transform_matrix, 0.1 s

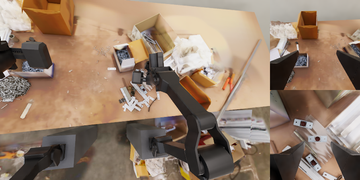R 343 -202 41, 33 -4 -94, -9 -100 1, 58. L 351 234 291, 77 0 -63, 0 -100 0, 86. Camera 141 -21 630, 23 -18 -96, -4 -98 17
right matrix: 0.939 -0.092 0.330 0.343 -0.085 -0.996 -0.038 -0.202 0.332 0.007 -0.943 0.041; gripper: 0.058
left matrix: 0.632 -0.005 0.775 0.351 -0.003 -1.000 -0.004 0.234 0.775 0.000 -0.632 0.291; gripper: 0.086

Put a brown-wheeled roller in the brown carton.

right matrix: 0.939 -0.089 0.332 0.349 -0.082 -0.996 -0.033 -0.202 0.334 0.004 -0.943 0.026
left matrix: 0.631 -0.003 0.776 0.351 -0.003 -1.000 -0.002 0.234 0.776 -0.001 -0.631 0.292
